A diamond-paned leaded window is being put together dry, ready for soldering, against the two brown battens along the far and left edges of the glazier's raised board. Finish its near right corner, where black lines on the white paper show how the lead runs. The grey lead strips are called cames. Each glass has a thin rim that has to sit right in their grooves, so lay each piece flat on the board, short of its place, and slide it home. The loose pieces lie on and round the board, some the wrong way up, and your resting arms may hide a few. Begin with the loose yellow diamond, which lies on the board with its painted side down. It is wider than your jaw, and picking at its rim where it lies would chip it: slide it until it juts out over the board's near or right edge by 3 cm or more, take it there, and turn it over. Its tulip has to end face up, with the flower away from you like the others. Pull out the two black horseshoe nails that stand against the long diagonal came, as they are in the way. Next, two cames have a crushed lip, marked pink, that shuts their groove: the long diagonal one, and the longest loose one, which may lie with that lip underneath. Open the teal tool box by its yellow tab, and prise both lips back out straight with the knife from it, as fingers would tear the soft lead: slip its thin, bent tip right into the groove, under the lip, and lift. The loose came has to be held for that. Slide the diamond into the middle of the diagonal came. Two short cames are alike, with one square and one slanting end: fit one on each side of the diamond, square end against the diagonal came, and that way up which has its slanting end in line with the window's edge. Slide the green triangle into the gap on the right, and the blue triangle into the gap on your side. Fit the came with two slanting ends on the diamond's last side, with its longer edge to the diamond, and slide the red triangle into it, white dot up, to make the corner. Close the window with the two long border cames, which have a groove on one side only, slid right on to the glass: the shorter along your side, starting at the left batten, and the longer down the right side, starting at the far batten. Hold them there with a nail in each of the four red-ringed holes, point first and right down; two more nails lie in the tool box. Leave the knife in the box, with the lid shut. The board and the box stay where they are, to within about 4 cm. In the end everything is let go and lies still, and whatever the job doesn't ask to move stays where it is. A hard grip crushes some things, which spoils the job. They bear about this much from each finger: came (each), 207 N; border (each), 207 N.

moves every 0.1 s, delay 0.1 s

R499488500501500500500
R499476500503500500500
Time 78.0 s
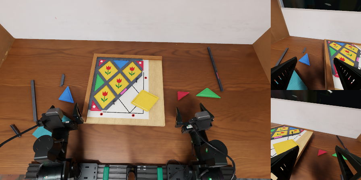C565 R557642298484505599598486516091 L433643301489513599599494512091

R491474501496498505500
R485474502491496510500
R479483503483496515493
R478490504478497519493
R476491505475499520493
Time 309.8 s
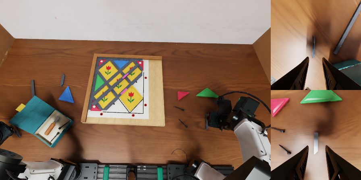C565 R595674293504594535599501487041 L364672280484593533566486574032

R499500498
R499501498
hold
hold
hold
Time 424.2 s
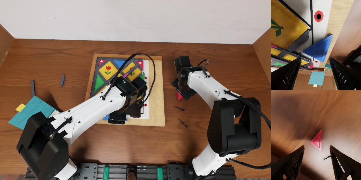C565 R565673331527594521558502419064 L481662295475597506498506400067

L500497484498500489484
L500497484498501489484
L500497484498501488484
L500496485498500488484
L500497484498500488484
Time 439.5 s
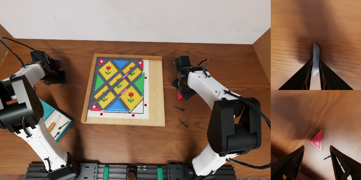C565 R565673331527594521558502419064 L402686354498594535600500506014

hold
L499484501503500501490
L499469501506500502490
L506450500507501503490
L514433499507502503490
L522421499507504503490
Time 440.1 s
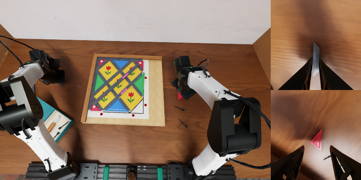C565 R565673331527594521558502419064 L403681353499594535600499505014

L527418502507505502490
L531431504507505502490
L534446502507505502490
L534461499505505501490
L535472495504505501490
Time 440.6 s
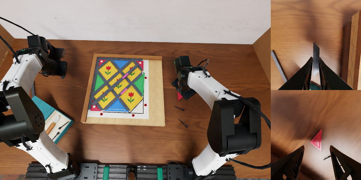C565 R565673331527594521558502419064 L416661352502593536600500496014

L536477493504504501490
L540481490504505501490
L529486489502502501490
L527490487502502501490
L529491485501502501490
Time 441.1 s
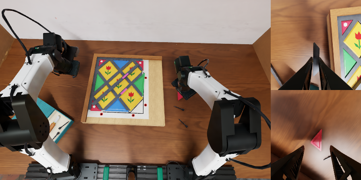C565 R565673331527594521558502419064 L432657350506593537599499485014

L536490483502504501490
L527488488502502501490
L525489486502502501490
L527490484502502502490
L533490480502504502490
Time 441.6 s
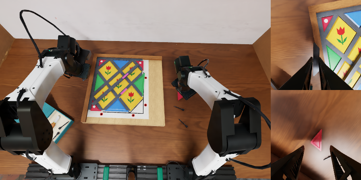C565 R565673331527594521558502419064 L446657346510593535597498476014

L526489485503502501490
L524490485503502501490
L526491483502502501490
L532492479502504501490
L524491483502502501490
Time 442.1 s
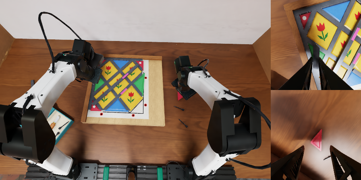C565 R565673331527594521558502419064 L460657340513593533594498467014

L522491482502502501490
L525491480502502501490
L531492476502503501490
L522491481502502501490
L520492481502501501490
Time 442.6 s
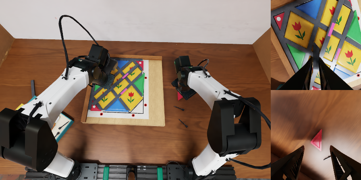C565 R565673331527594521558502419064 L475656333517594531590498458014

L522492479502502501490
L527493474502503501490
L519492479502502501490
L517492479502502501490
L519493477502502501490
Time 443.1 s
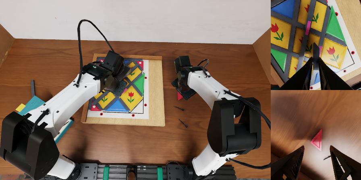C565 R565673331527594521558502419064 L487656326520594529586497450014

L525493472502504501490
L517493478
L516494478502501501490
L517495476502502502490
L521495472502503502490
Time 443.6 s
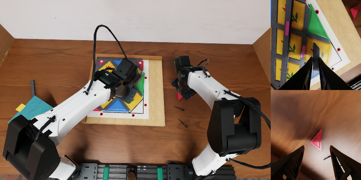C565 R565673331527594521558502419064 L499656317522594527581497442014

L514495478502502501490
L508500483502500501490
L504503486502499501490
L505505487502500501490
L504504490
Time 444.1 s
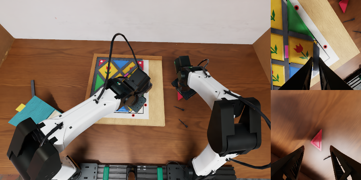C565 R565673331527594521558502419064 L508658308523594524577497436014

L502504492503499501490
L500504493503498501490
L499504494502498501490
L498503495
L499503495502499501490
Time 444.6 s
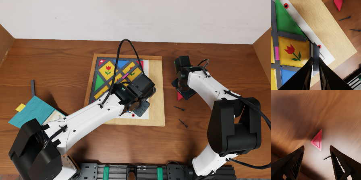C565 R565673331527594521558502419064 L511660305525594524575497434014

L499505494
L497504496
L495503498501498502490
L494502499501497502490
L494502499502497502490
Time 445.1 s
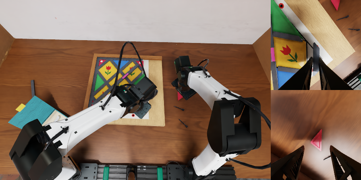C565 R565673331527594521558502419064 L513661304526594524574497433014

L494502500502497502490
L493502500502497502490
L494501500501498501490
L497498500
L499496501
L499496501
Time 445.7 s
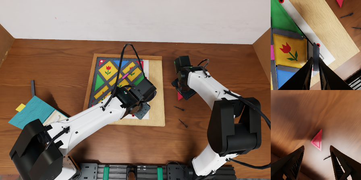C565 R565673331527594521558502419064 L511662304523594524575499434014

L500496500
L500496500
L500497500
hold
hold
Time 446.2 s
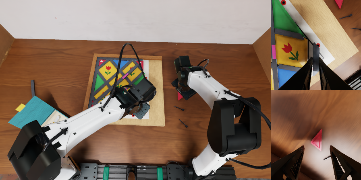C565 R565673331527594521558502419064 L511661304524594525575499434014

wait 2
L500504500
L500508500
L500510500
L499508499
L500509499
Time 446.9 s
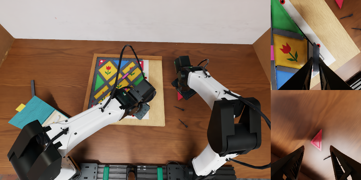C565 R565673331527594521558502419064 L511663304524593526575499434014

L500511499
L500512499
L499513499
L499511499
L499509499
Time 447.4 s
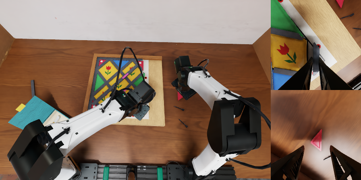C565 R565673331527594521558502419064 L511665304525593527575499434014

L499508499
L500508500
L500508499
L500508499
L499508499
L499507500
L500505499
L500502500
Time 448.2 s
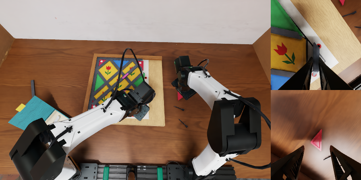C565 R565673331527594521558502419064 L511666304524594526575499434014

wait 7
L500499500500500501514
L500497499
L500497500
L499495501501499500490
L499495502
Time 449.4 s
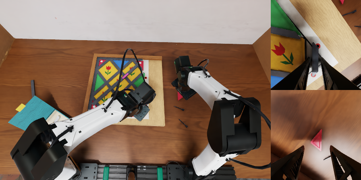C565 R565673331527594521558502419064 L511667303524594525575499434024

L500495501501499500504
L500495501500500500507
L500495500
L501495501
L502495501
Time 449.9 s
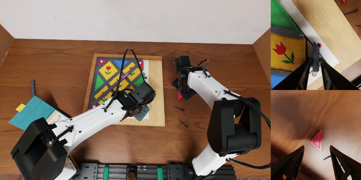C565 R565673331527594521558502419064 L511667303523594525575499434024

L502495502
L503483502504500496500
L503472503507500492500
L502473502507500493500
L502477502506500494500
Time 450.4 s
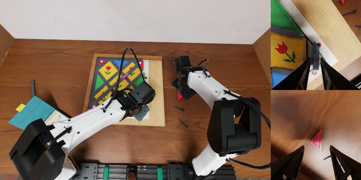C565 R565673331527594521558502419064 L511664303524593527575499434024

L500489500503500497500
L500494500502500498500
L504494496496500503492
L508494492490500509492
L516495492487500512488
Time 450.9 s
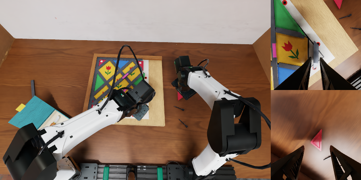C565 R565673331527594521558502419064 L510661302523594525575499434018

L520499492486500512491
L516505493487499511492
L513508497490499508495
L509508498494499505500
L506508499496499502500
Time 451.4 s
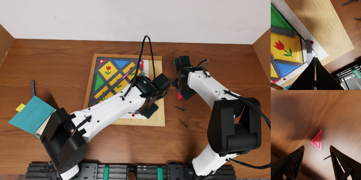C565 R565673331527594521558502419064 L515661300505600508575501434000

L504508499497500501500
L503509499497500502500
L502511499497500502500
L501512499497500502500
L501509499
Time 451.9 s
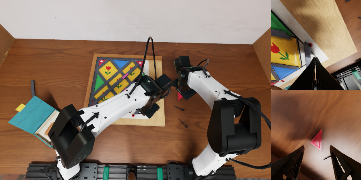C565 R565673331527594521558502419064 L515664300502600505576501435000

L500506499
L500505499
L501504499
L501504498
L501504498
L501503499
hold
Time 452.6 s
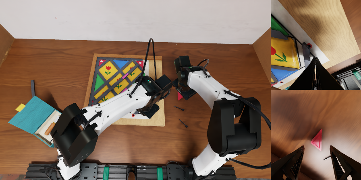C565 R565673331527594521558502419064 L515666300501600503576501434000

hold
L497499504
L493500507
L491500508
L488500510500500501500
L486500510
L488500509
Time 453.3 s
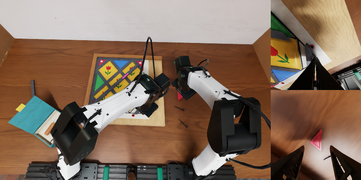C565 R565673331527594521558502419064 L514666301501600503576501435000

L489500508
L489500508500501502500
L488500507
L489500509
L491500508
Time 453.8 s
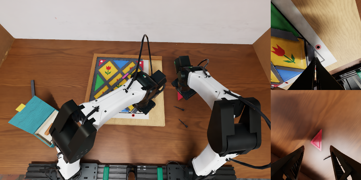C565 R565673331527594521558502419064 L511666304501600502576501435000

L493500506
L495500504
L495500503
L495500503
L496500503
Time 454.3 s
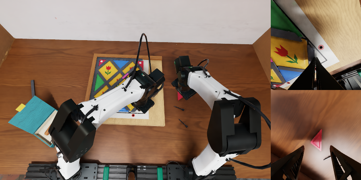C565 R565673331527594521558502419064 L510666305501600502575501434000

L497500501
hold
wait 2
L503499496
L508497492
L508497493
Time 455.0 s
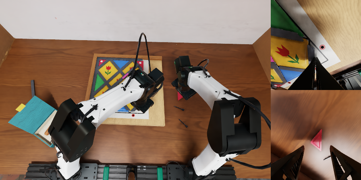C565 R565673331527594521558502419064 L510666305500600502575501434000

L508497496
L509482497504500496500
L510468495506500493500
L510465495507500492500
L510467497507499492500
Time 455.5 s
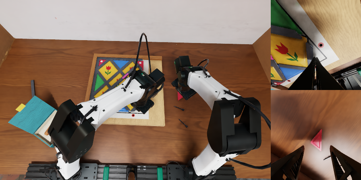C565 R565673331527594521558502419064 L510664304501600502575501434000

L509477498505499494500
L494482503504495495500
L479481508504491495500
L467479510505488495500
L474484509504490496500
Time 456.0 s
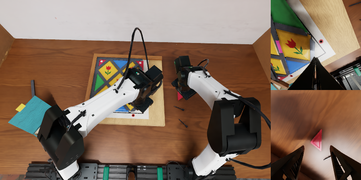C565 R565673331527594521558502419064 L507658305505600507578500437000

L474489507504490496500
L470493506504489497500
L460492509504486496500
L472491506504490496500
L472491505504490497500
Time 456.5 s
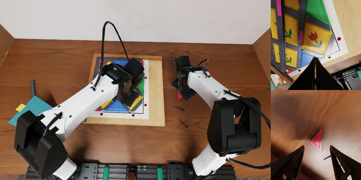C565 R565673331527594521558502419064 L494655310507599512587500450000

L469493503504490497500
L460493505505487497500
L472493503504490497500
R500501500502500496500 L472493502504491497500
R500502501505500492500 L468495502504490498500
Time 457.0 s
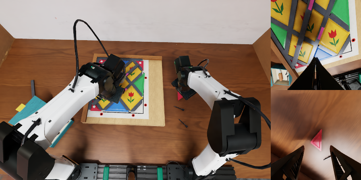C565 R565673331528594522558502419064 L481653313507598517593499463000

R501504500506501489500 L459494502505487498500
R502502496504501491500 L473494501505491498500
R504500497505502490500 L473494499505491498500
R505499498507502489500 L468495498505490498500
R503498499508502488500 L459495498505488498500
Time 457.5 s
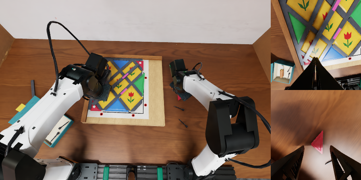C565 R565676332536589528559501419064 L467652315506597522597499477000

R503496498506502490500 L473495498505492499500
R504495499507502490500 L474495496505493499500
R504496499509502489500 L469496495505491499500
R504497498509502487500 L460495494505488499500
R504496497506502490500 L474496495504492499500
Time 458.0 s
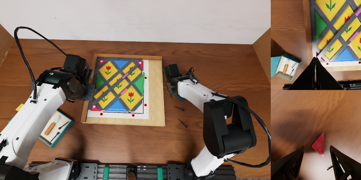C565 R565677332546582535559501420064 L451650315502596528600499494000

R505500497504502493500 L475496494505492499500
R505506498503502496500 L470497493505491499500
R504512497502502497500 L462495491506488500500
R503511496500501497500 L475496493505493500500
R503514494498501497500 L476497492504493500500
